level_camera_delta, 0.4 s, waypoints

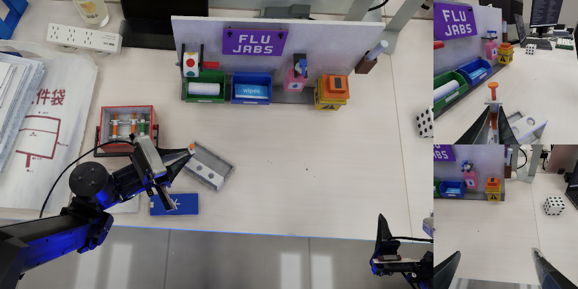R 311 550 55, -3 50 87, 100 -1 3, 83. L -53 638 192, 87 9 48, 48 0 -88, 9. Camera 759, 1 95 31, 100 -1 0

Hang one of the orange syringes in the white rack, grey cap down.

R499499500500500500501 L497515499500499500491
